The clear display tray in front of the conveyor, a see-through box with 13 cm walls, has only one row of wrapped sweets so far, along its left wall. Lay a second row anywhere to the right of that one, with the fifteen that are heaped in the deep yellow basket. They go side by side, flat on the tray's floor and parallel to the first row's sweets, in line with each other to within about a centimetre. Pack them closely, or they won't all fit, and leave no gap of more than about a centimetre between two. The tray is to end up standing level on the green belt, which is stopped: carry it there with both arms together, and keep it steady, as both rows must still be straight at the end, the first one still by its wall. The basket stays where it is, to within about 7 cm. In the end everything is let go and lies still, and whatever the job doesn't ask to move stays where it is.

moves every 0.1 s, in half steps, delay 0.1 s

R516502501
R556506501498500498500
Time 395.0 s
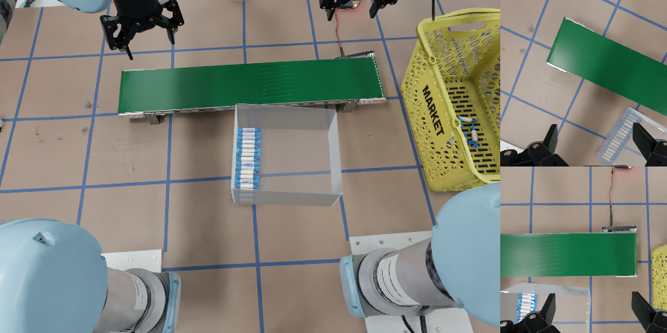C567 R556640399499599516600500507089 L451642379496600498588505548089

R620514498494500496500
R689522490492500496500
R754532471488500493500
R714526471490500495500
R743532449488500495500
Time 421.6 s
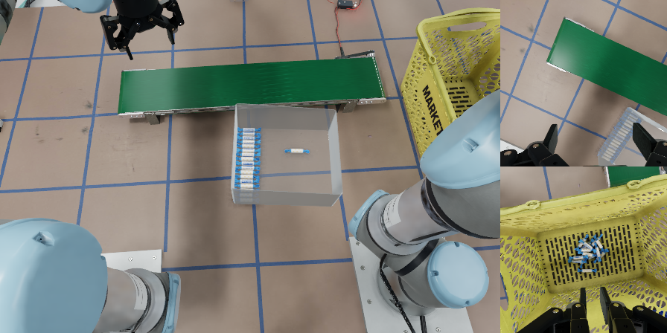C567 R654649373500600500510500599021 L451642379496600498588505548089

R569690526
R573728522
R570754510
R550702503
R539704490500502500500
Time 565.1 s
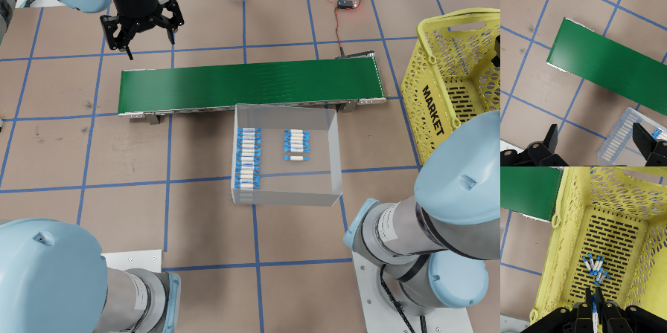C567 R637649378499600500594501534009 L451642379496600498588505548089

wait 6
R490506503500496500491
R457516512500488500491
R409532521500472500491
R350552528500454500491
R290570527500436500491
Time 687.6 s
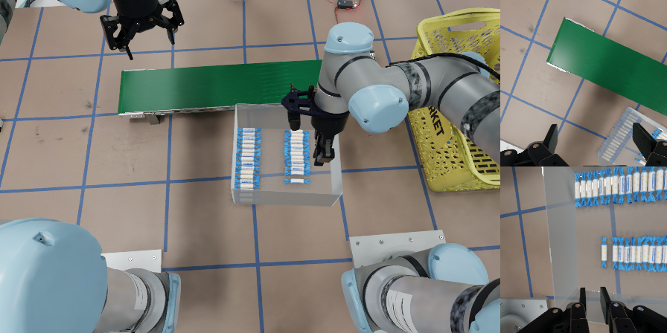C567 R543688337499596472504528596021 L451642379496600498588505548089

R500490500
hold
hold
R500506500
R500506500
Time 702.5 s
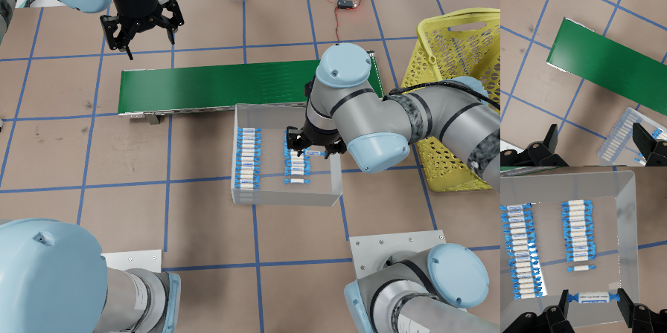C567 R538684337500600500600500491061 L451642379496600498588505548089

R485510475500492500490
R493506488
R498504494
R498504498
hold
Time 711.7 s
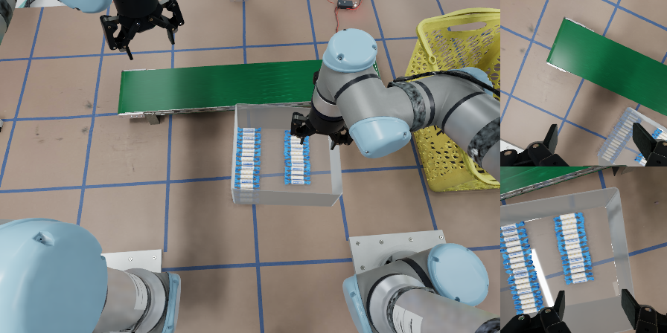C567 R544683347500600500597500475070 L451642379496600498588505548089

R684436624500594500500
R718430618500606500500
R681442590500586500500
R720434586500598500500
R749428569500606500500
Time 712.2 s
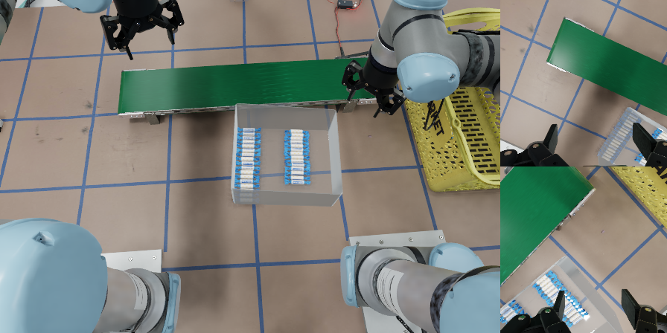C567 R569674365500600500576500435070 L451642379496600498588505548089

R704442551500586500500
R728436536500594500500
R737432517500598500500
R750430501500602500500
R697444494500580500500
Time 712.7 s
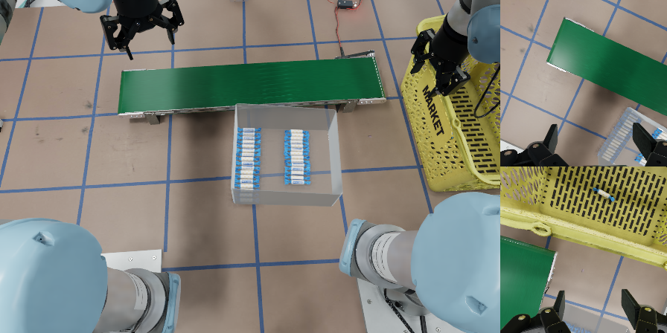C567 R606663374500600500531500405070 L451642379496600498588505548089

R681448482500574500500
R651456476500562500500
R621466476500550500500
R585476481500534502500
R551486487500522502500
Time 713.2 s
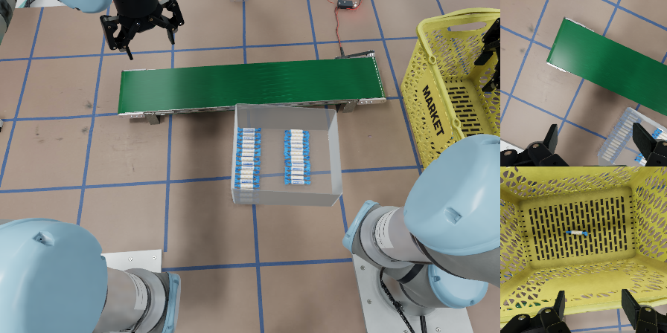C567 R632656372501600500494500400070 L451642379496600498588505548089

R526492491500512502500
R512496497
R506498498
R504498498
hold
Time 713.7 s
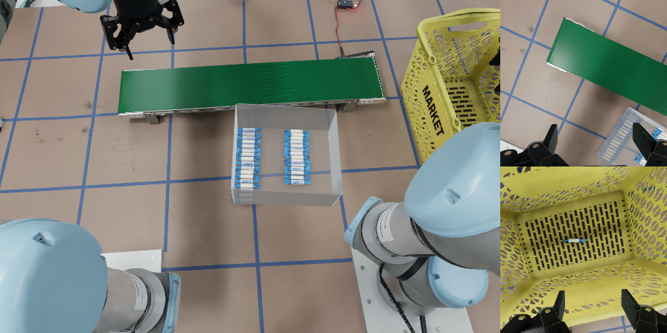C567 R637655371500600500487500401070 L451642379496600498588505548089

hold
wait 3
R504510504
R515538517
R530578532
R548630545
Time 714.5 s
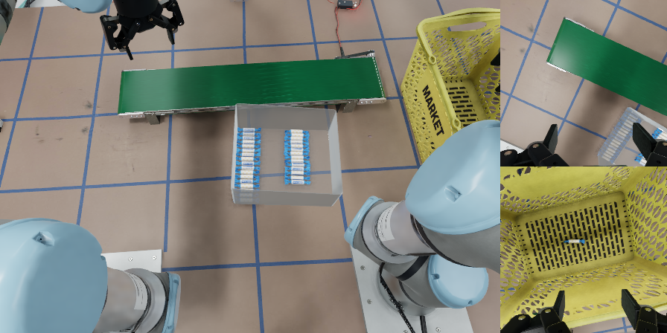C567 R638656371500600500486500401070 L451642379496600498588505548089

R559676551
R565714550
R564738541
R557750529
R543744514
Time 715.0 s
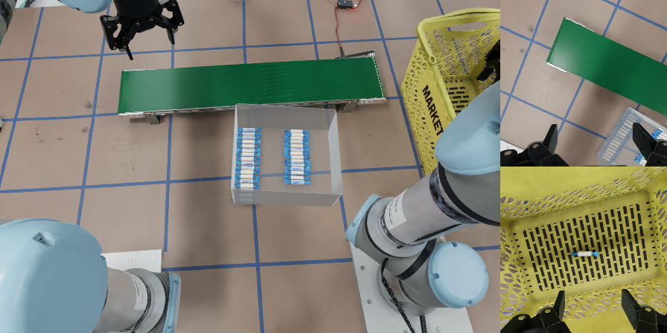C567 R647682379500600500486500401070 L451642379496600498588505548089

R530724502
R518690493
R509642488
R505594490
R500556492
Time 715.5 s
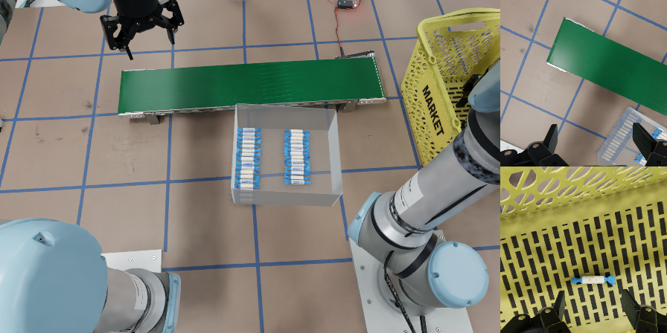C567 R652713380500600500486500401070 L451642379496600498588505548089

R500530494
R498516496
R498508498
R498504498
hold
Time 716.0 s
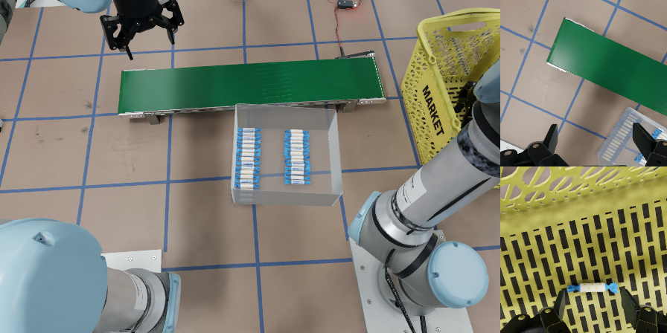C567 R652718379500600500486500401070 L451642379496600498588505548089

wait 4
R500510500
R498518500
R498518500
R498524500
R498524500
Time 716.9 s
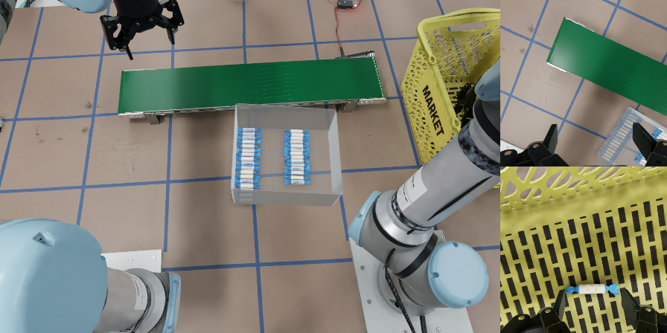C567 R652719379500600500486500401070 L451642379496600498588505548089

R500526502
R500526502
R500522502
R500522502
R498520500
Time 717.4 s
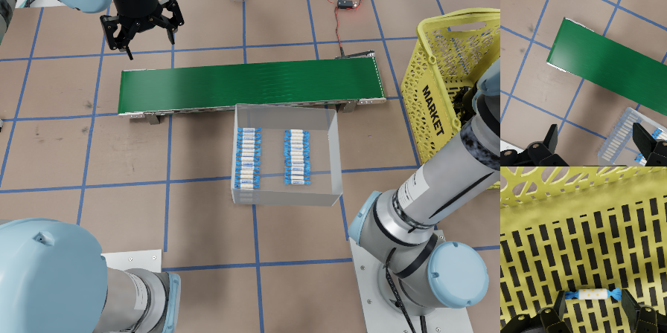C567 R652723379500600500486500401070 L451642379496600498588505548089

R498516500
R498510500
R498506500
R500502502500500498460
R500500502500500498460
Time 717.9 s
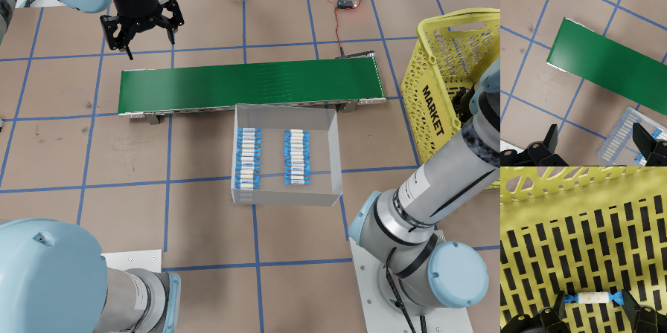C567 R652725379500600500486500401070 L451642379496600498588505548089

R500498502500500500460
hold
R500486500500500500460
R500474500500500500460
R500462500500500500460
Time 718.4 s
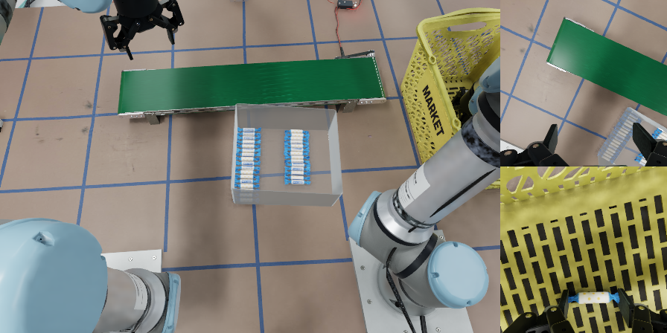C567 R651725379500600500486500401061 L451642379496600498588505548089

R502464502
R500474502
R500482502
R500490502
R502492502
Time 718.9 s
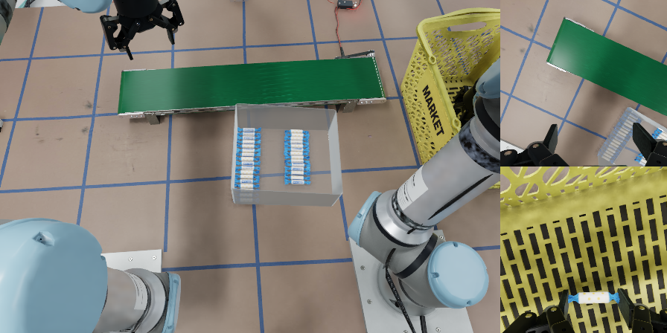C567 R651721379500600500486500401061 L451642379496600498588505548089

R502494502
R502496502
hold
hold
hold
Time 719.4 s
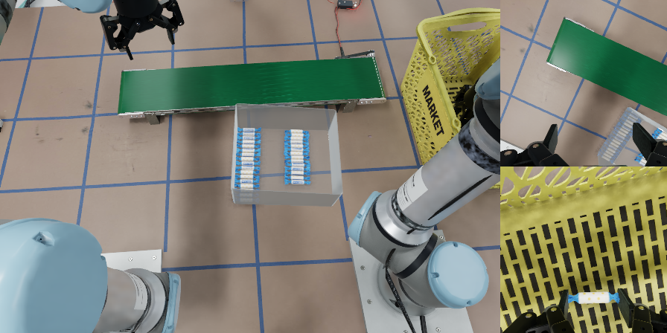C567 R651720379500600500486500401061 L451642379496600498588505548089

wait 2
R500492500
R500464504
R498424508
R493374510
R484326507
R472286499
R457256486
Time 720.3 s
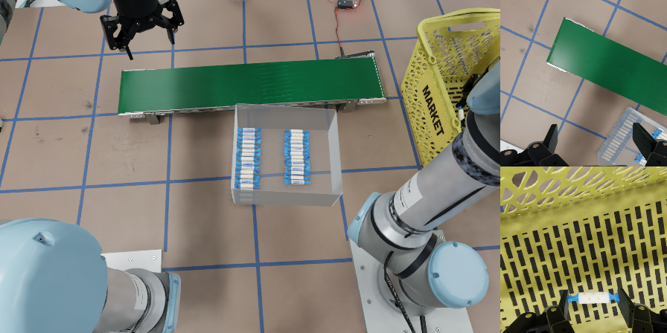C567 R651707380500600500486500401061 L451642379496600498588505548089

R444242469
R451300471
R444308459
R441324451
R441338449
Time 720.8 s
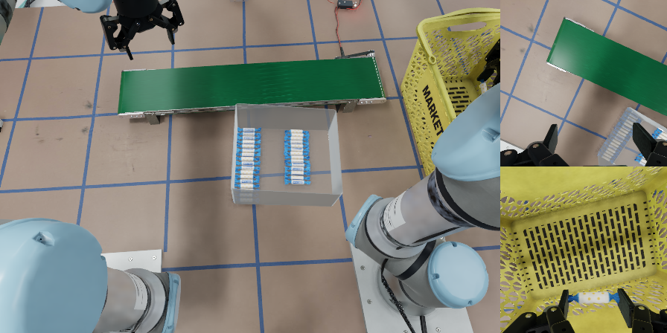C567 R644673377500600500486500401061 L451642379496600498588505548089

R448370453
R464412466
R477448479
R487472489
R494488494
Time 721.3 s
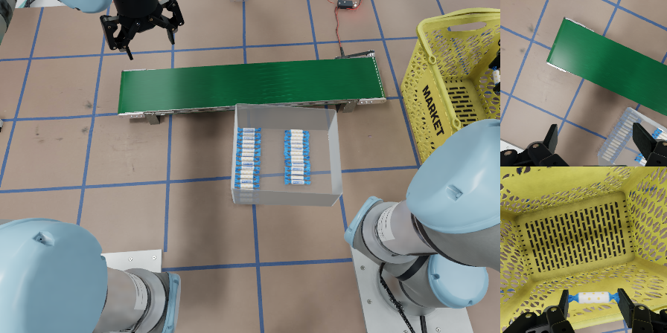C567 R638656371500600500486500401061 L451642379496600498588505548089

R498494498
hold
R502504502
R502506502
R502506502
R502506502
R502506500
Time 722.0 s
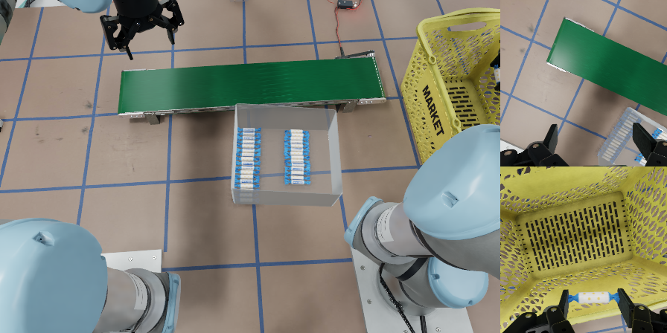C567 R637654370500600500486500401061 L451642379496600498588505548089

R500504500
hold
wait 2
R490502501500496500490
R458510508500482500490
R411522515500464500490
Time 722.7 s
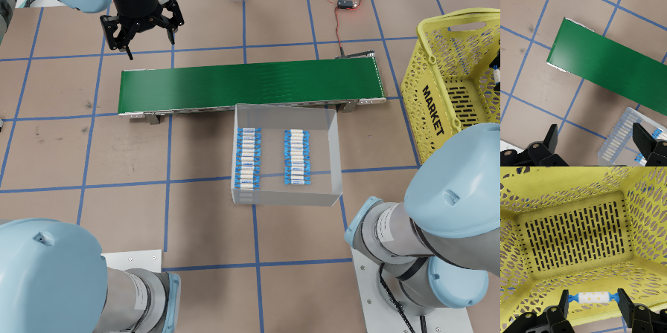C567 R637655371500600500487500401061 L451642379496600498588505548089

R355536520500442502490
R297552517500420502490
R246566502500400502490
R290554497500418502490
R265562475500406502490
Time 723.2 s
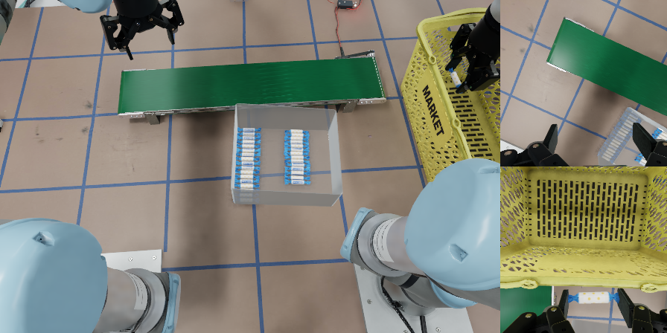C567 R614661373499600499518500402061 L451642379496600498588505548089

R244568446500394502490
R294554451500414502490
R272562422500402502490
R263568393498394502490
R313556408500414502490
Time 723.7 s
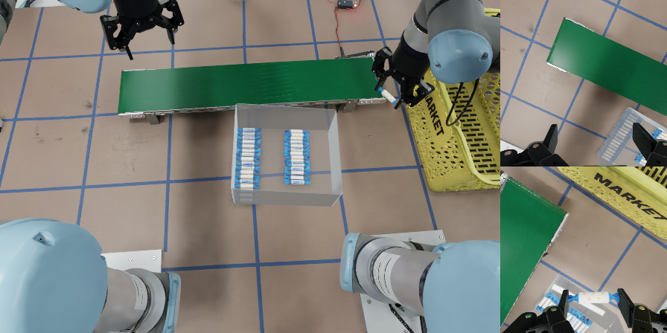C567 R580670367499600499563500422061 L451642379496600498588505548089

R306562382498404502490
R313564362500402502490
R318566342498398502490
R336562337500402502490
R368554351500414502490
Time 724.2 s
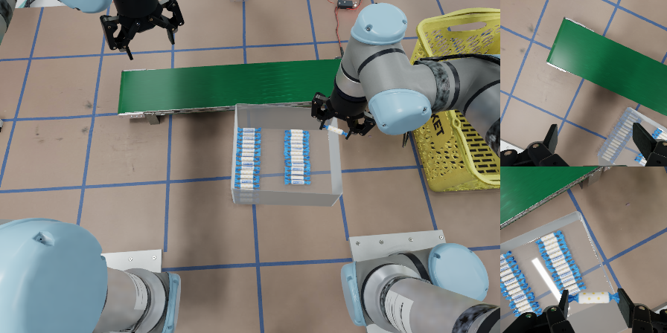C567 R550680349499600497593500463061 L451642379496600498588505548089

R404540383500434502490
R440526423500458502490
R466514454500476500490
R483506477500488500490
R491502487500494500490
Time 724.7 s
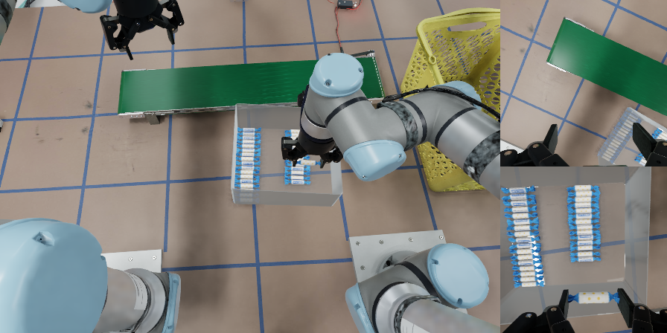C567 R536686332500600497600500494061 L451642379496600498588505548089

R496500494
hold
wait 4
R500510504
R498536508
R493574514
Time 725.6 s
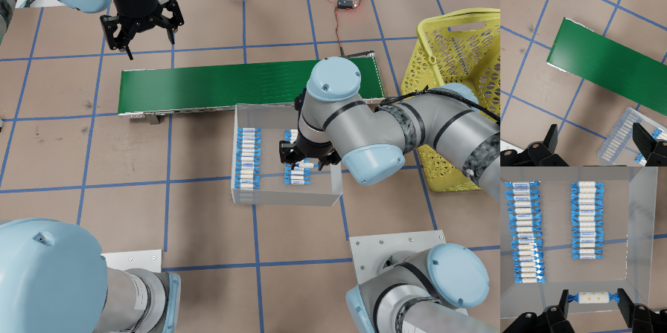C567 R535687331500600497600500496061 L451642379496600498588505548089

R493614514502500500490
R495644510504500500490
R498662502
R502660492506500500490
R507644484
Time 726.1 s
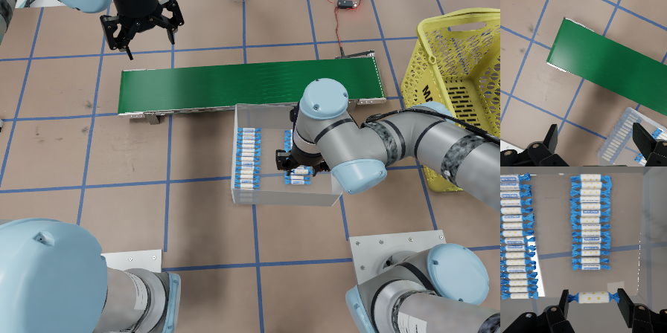C567 R534703333499600498600500496061 L451642379496600498588505548089

R507610482
R507572486
R505542490
R502522494
R502512496
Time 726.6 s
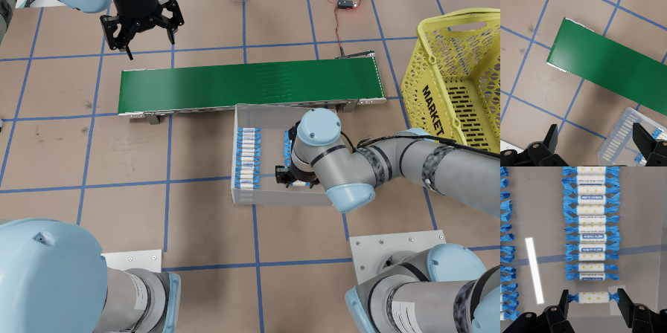C567 R535719331499600500600501496061 L451642379496600498588505548089

R500506498
hold
hold
hold
hold
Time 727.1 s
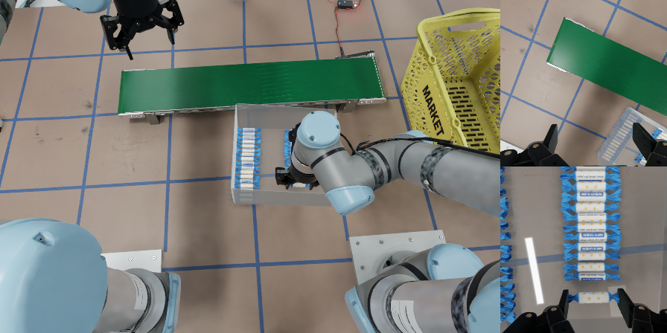C567 R535720331499600500600501496061 L451642379496600498588505548089

hold
R500508500
R500516500496500500490
R500524500
R500528500494500500490
R500524500494500500490
R500522500
R500520500
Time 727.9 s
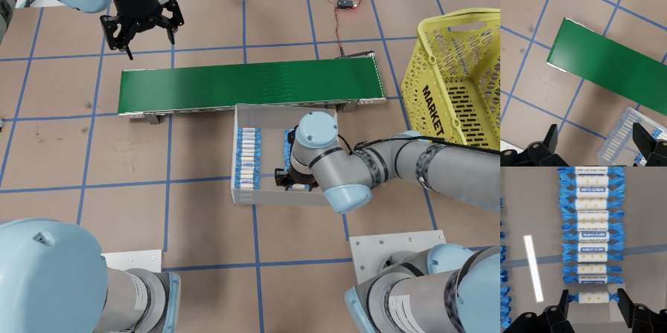C567 R535723331500600498600500496061 L451642379496600498588505548089

R500514506
R499510510
R501506514
R499502514
R499500512
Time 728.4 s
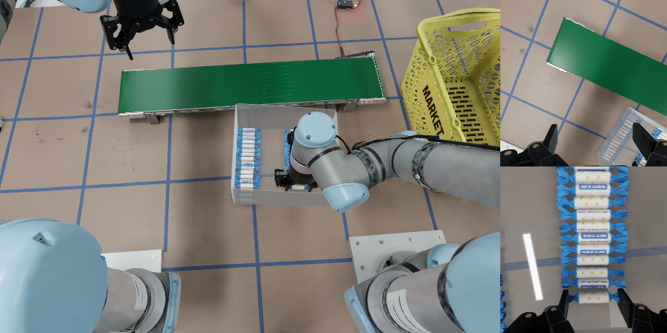C567 R535725331500600496600500496061 L451642379496600498588505548089

R500500508
R500500506500500502514
R500500504500500500509
R500500504500500500509
R500498502500500500509
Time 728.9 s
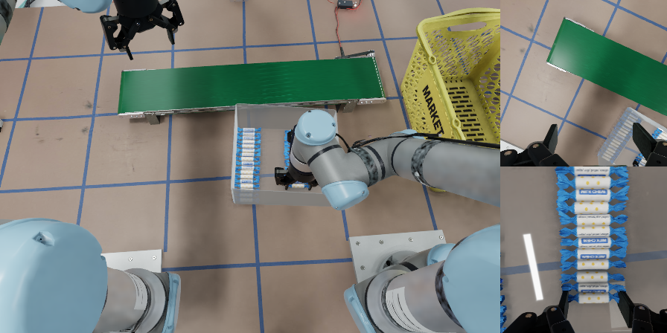C567 R535725332500600496600500496061 L451642379496600498588505548089

R500488500500500500508
R500476500
R500466498
R500470498
R500478498
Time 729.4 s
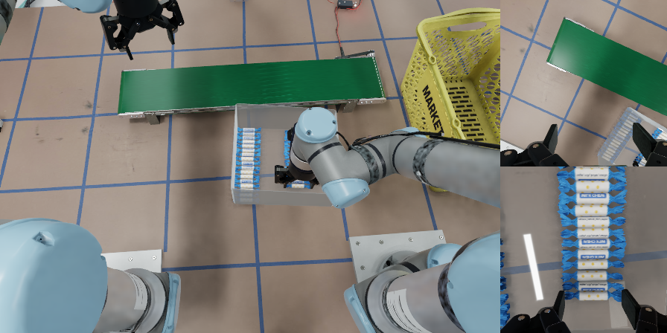C567 R535723333500600496600500496070 L451642379496600498588505548089

R500488498
R500494498
hold
hold
hold
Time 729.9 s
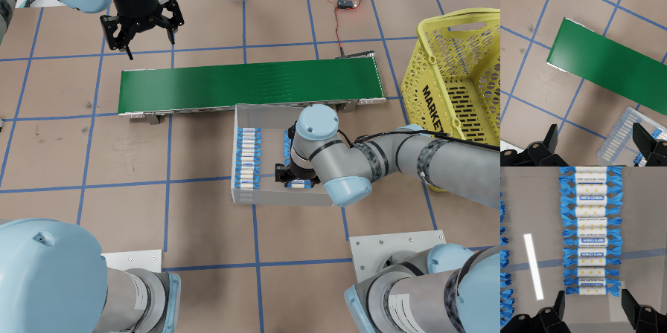C567 R535721332500600496600500496070 L451642379496600498588505548089

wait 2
R502488508
R504454530502500500500
R513404555
R526350573506500500500
R538314576506500500500
R545304566506500500500
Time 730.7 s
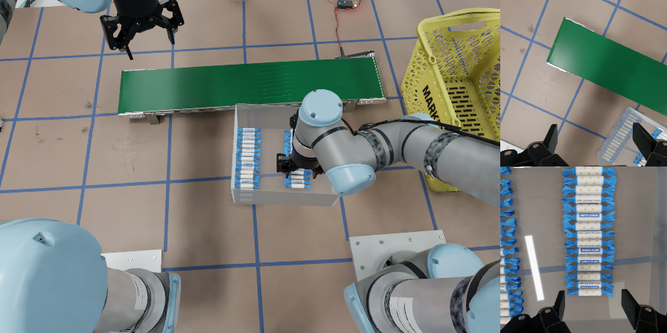C567 R536711338500600497600500496070 L451642379496600498588505548089

R541330548
R532378530
R521424515
R514460507
R508480502
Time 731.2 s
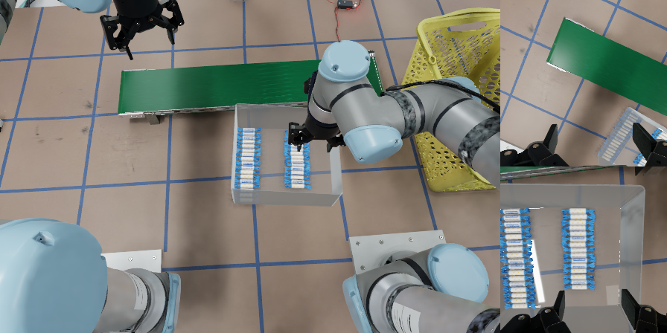C567 R541690345499600499600501496070 L451642379496600498588505548089

R504490502
R504494502
hold
hold
hold
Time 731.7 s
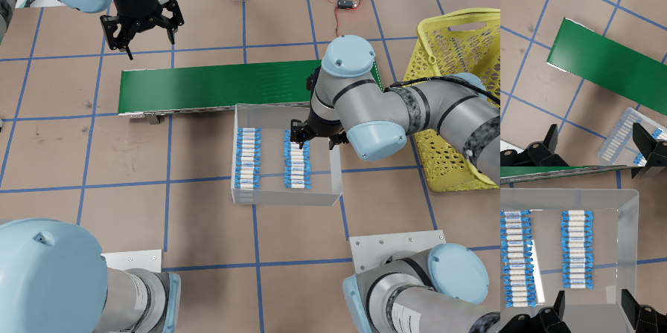C567 R542687345499600500600501496070 L451642379496600498588505548089

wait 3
L520520495500506500500
L573572480500524498500
L643642446500548496500
L704708401500572494500
L677682407500564494500
L630636423500548496500
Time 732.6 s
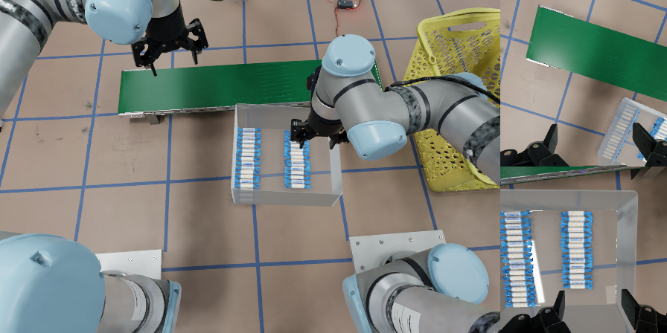C567 R542687345499600500600501496070 L465656374497600499594503533089

L634648395500552496500
L635656371500556494500
L610630388500548496500
L592614395500542496500
L558574427500528498500
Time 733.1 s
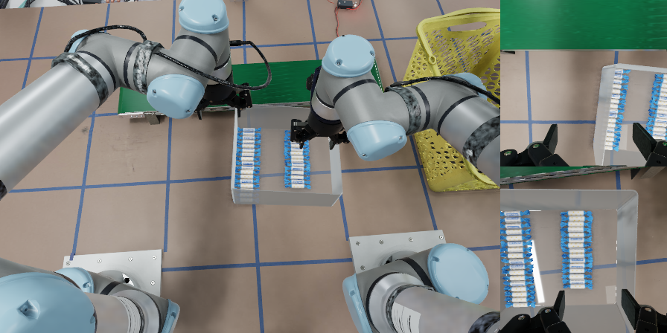C567 R542687345499600500600501496070 L486679358499600500600501505089

L535546454500516498500
L517526475500508500500
L509512486
L504506494
L502504496
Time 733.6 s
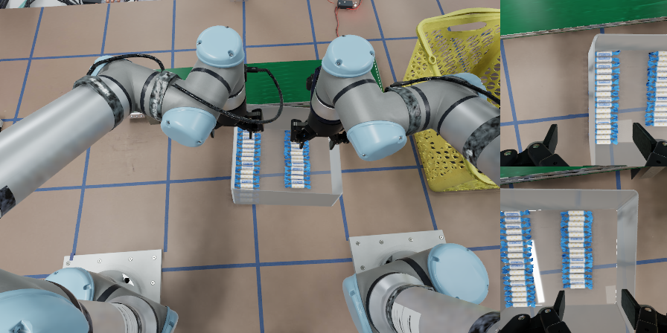C567 R542687345499600500600500496070 L491686351500600500600500496089

hold
hold
hold
hold
hold
R512502503502500500495 L500504502500500500476
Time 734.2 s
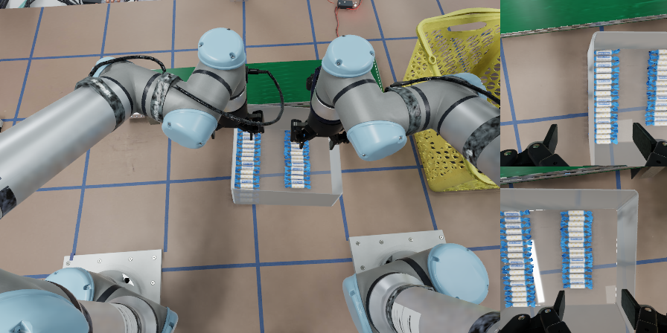C567 R542687345500600500600500496070 L492686351500600500600500496089

R522502503502500500495 L500508502500500500476
R534504506502500500495 L500512502500500500476
R542504508 L500516500
R548506509 L500518500500500500486
R548506509 L500518500
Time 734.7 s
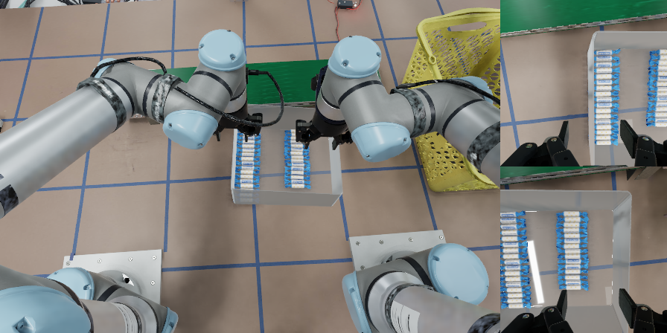C567 R545688345499600500600501496065 L492687351500600500600500496065

R548510511500500500485 L500520500500500500485
R546514510500500500485 L500520500500500500485
R544518510500500500485 L500520500500500500485
R544522510 L500520500
R544524510500500500495 L500522500500500498493
